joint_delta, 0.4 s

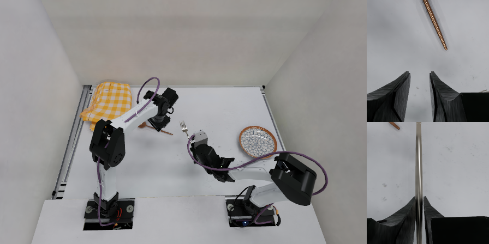R joints 56 76 26 20 31 16, 250 -66 81, 82 34 -45, 38 -92 0, 8. L joints -34 112 98 -66 -21 -78, 353 96 123, 33 20 -92, 69 -72 9, 27. Camera -192 15 950, 57 -3 -82, -2 -100 2

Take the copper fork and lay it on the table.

R422410449388526555492 L574490378694471386499
